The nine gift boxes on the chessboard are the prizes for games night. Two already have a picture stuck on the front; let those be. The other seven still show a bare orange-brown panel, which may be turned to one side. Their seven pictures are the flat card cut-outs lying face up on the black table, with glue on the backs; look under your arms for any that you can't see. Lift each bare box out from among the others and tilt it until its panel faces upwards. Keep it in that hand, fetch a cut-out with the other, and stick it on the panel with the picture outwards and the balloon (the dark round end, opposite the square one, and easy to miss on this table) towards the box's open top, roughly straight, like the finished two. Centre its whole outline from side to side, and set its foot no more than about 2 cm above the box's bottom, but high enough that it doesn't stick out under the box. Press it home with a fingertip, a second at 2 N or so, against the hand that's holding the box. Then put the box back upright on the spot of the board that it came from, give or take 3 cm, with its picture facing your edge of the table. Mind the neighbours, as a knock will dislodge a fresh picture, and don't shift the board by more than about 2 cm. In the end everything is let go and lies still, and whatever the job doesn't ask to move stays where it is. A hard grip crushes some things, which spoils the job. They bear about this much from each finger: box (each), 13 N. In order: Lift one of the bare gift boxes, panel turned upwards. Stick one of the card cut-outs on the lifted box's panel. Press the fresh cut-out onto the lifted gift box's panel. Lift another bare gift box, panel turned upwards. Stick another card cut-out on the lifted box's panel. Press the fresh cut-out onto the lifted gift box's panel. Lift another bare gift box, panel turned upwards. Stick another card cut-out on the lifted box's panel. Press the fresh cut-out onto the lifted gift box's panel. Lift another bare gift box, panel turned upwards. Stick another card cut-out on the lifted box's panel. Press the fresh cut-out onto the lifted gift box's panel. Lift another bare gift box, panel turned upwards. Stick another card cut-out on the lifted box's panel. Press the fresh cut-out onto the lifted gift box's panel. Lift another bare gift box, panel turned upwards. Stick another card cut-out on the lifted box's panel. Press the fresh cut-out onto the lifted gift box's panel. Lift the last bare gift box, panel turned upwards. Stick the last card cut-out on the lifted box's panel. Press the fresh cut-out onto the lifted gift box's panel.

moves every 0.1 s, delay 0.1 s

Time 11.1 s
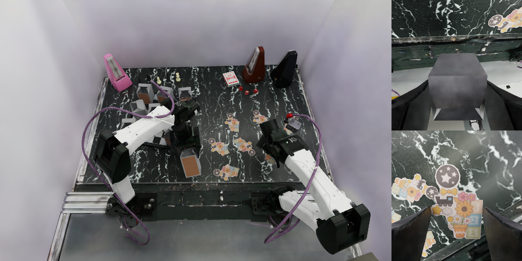C562 R573707342534580550579505439072 L486705333517596478598485511062

R466466497508478501500 L545495479475494493500
R473469499507482501500 L533495483479495494500
R471468498508481502500 L529496484477494495500
R470468496508480502500 L527495484475493495500
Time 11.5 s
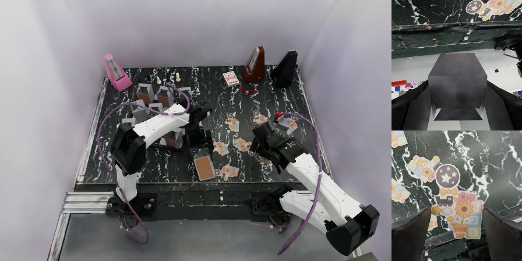C562 R563702340521579558591506459072 L500707329523589460597482516062

R462464493509476503500 L527494487473492495500
R457462492510474504500 L524497489471491496500
R458463490510474505500 L517498491470489497500
R458465489509475505500 L512497494469488497500
